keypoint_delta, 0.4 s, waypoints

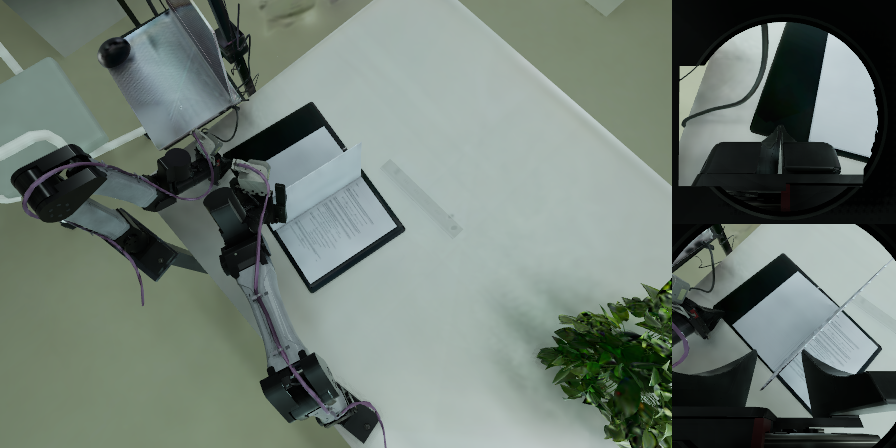R -157 822 259, 18 53 82, 98 -7 -17, 67. L -310 993 412, 63 44 65, 74 -7 -67, 0. Camera 1015, 0 98 22, 100 0 0

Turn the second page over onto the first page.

R477571529524522485495474515 L496506497499507498499507498
